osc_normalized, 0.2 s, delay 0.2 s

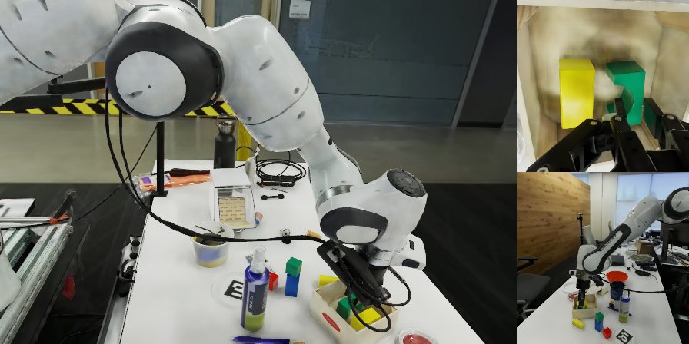R 715 63 42, 4 25 -97, -42 88 21, 25. Camera 354 -507 607, 18 90 -41, 98 -15 9

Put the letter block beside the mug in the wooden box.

[-0.079, -0.110, 0.048, -0.051, -0.041, 0.196, -0.46]
